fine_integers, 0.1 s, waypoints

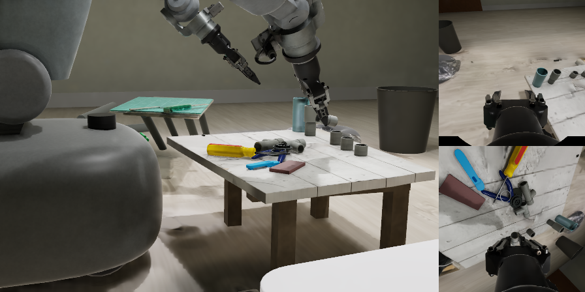R 542 -148 300, 47 40 -79, 1 89 45, 21. L 546 302 347, 69 -12 -71, -17 -99 0, 65. Camera 46 -1171 459, 25 95 -19, 97 -26 0
54237,-14848,29955,1680,25878,6169,2064,54582,30249,34656,28335,-2442,11681,6546

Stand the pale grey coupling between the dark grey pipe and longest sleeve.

57003,-8185,30755,10320,26485,8857,1406,54548,30305,34714,28340,-2418,11697,6556
